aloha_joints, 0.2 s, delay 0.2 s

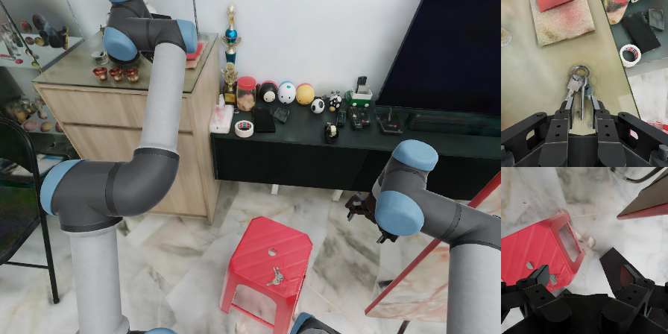R joints -205 -117 116 -88 -90 19, 327 -257 329, -1 0 -100, -69 -72 1, 85. L joints -176 -53 26 -87 -97 17, 784 404 530, 41 -11 -90, -25 -97 0, 20. Camera -64 55 963, 68 3 -73, 8 -100 3
[-3.078, -0.933, 0.455, -1.512, -1.700, 0.289, 0.23, -3.575, -2.035, 2.018, -1.541, -1.578, 0.326, 1.00]

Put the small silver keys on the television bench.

[-3.167, -1.043, 0.481, -1.462, -1.658, 0.178, 0.40, -3.575, -2.035, 2.018, -1.541, -1.578, 0.326, 1.00]
